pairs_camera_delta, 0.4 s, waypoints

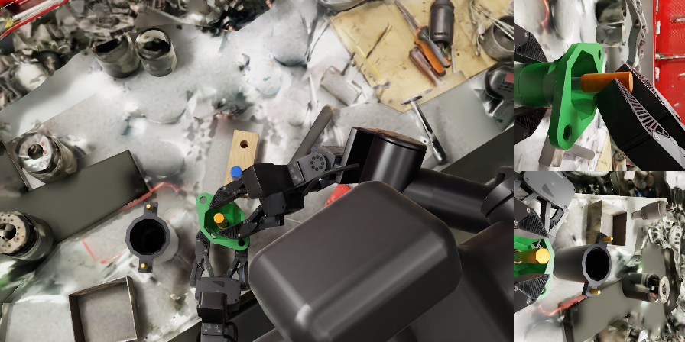R -62 84 1059, -72 38 57, -31 -92 23, 43. L -62 105 1158, 6 -89 46, 100 6 -2, 50. Camera 1203, 0 -22 -98

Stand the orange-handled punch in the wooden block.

R: position x=-1 y=+0 z=+0 rotation rx=+0.1 ry=+0.0 rz=+0.0 grip=-19 | L: position x=+0 y=+0 z=+0 rotation rx=-0.4 ry=+0.0 rz=+0.0 grip=-43
